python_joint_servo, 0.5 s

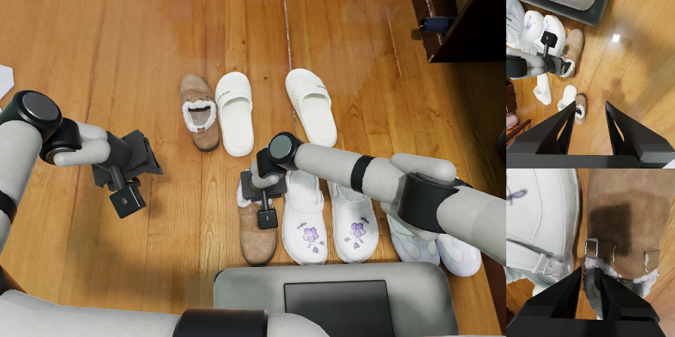R joints -38 -18 -73 -37 -68 -34 -64, 388 106 65, 2 -16 -99, -5 99 -16, 27. L joints -58 74 -64 -81 -51 -67 -18, 357 348 294, 0 -33 -94, -32 89 -31, 48. Camera 75 167 977, 39 -3 -92, -5 -100 1
right.servo_j([-0.657, -0.317, -1.270, -0.649, -1.195, -0.587, -1.121])
right.gripper.move(0.027)
left.servo_j([-1.012, 1.293, -1.121, -1.419, -0.890, -1.175, -0.322])
left.gripper.move(0.048)

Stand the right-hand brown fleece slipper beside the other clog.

right.servo_j([-0.687, -0.286, -1.299, -0.718, -1.124, -0.564, -1.170])
right.gripper.move(0.030)
